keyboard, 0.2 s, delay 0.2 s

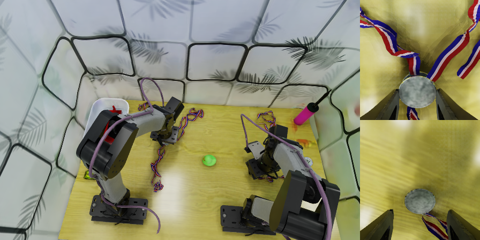R 314 842 244, 0 100 0, 95 0 32, 51. L -44 851 383, 3 99 14, 98 0 -21, 35. Camera 879, 1 87 49, 100 -2 0

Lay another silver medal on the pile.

L> x5
